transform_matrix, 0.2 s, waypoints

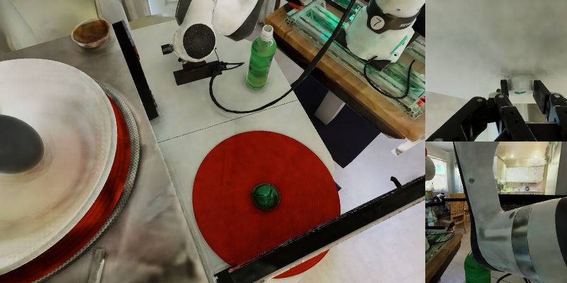R 403 -414 20, -27 -65 -71, 92 -39 0, 30. Camera 768 160 696, -28 -33 -90, -75 66 0
matrix: 0.275 0.922 -0.272 0.403 0.659 -0.387 -0.645 -0.414 -0.700 -0.001 -0.714 0.020; gripper: 0.030

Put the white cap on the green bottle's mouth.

matrix: 0.276 0.920 -0.277 0.404 0.660 -0.391 -0.642 -0.379 -0.699 -0.005 -0.715 0.067; gripper: 0.000
